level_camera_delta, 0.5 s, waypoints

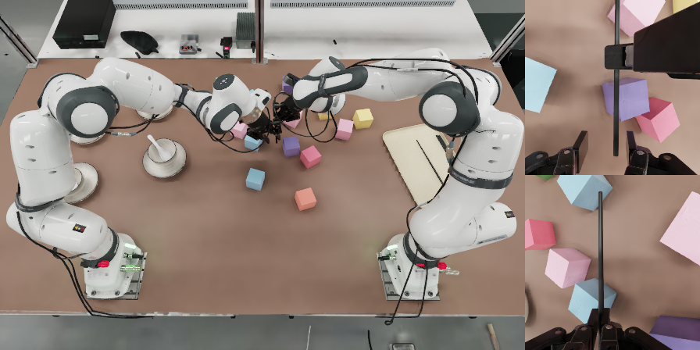R 58 992 750, -53 85 -1, 85 53 0, 6. L 44 987 662, 45 89 1, 89 -45 2, 41. Camera 1119, 0 89 45, 100 0 0

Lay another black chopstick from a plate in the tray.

R603499477501493486495 L368482534498464510516
